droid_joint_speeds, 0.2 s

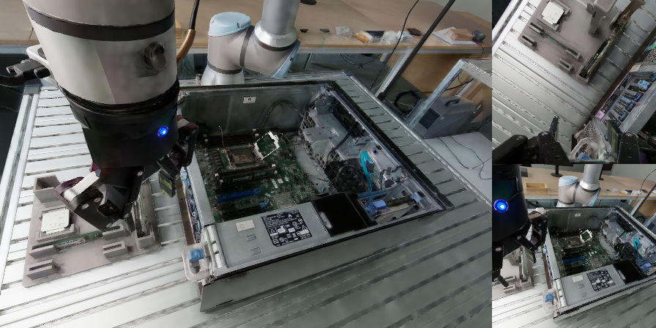R joints 50 -75 86 -103 -91 -74, 545 -284 224, -2 -2 -100, -56 83 0, 58. Camera 724 -274 501, -57 35 -74, 35 92 17

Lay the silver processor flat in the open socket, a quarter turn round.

[-0.81, 0.02, 0.06, -0.09, 0.07, 0.43, 0.35]
